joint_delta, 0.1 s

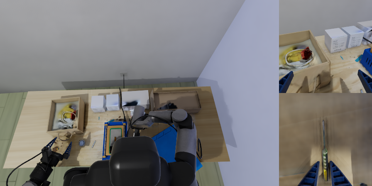R joints -77 -35 88 -90 108 -68 -3, 342 -51 12, 0 0 -100, 17 98 0, 16. L joints 29 14 54 -108 -69 -75 -14, 242 421 196, 91 -34 -25, -34 -94 3, 101. Camera 32 -46 1205, 45 -3 -89, -7 -100 -1

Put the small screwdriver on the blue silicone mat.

R500500500500500501500484
